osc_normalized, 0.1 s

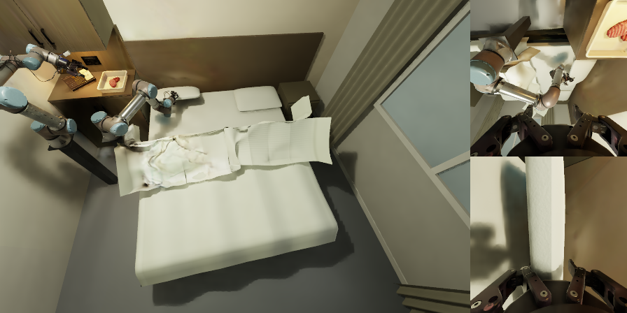R 610 -732 171, 86 -21 -46, 47 -4 88, 74. L 332 -159 732, -7 -78 -62, 100 -8 -1, 88. Camera -1200 -976 1695, 49 -15 -86, -22 -97 4

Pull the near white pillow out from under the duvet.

[0.000, 0.000, 0.000, 0.000, 0.000, 0.000, 0.25, 0.000, 0.000, 0.000, 0.000, 0.000, 0.000, -1.00]
